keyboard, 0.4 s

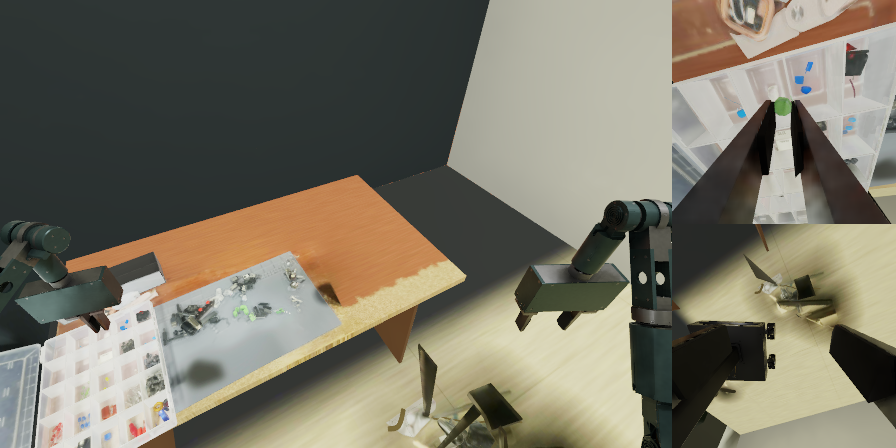R 424 585 363, 1 100 -1, 100 -1 2, 80. L -547 664 407, 3 100 -2, 95 -2 30, 12. Base. Camera 725, 0 66 75, 100 0 0

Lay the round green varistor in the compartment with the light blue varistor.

L> a60 f4 s15 i1 q14 j2 x12
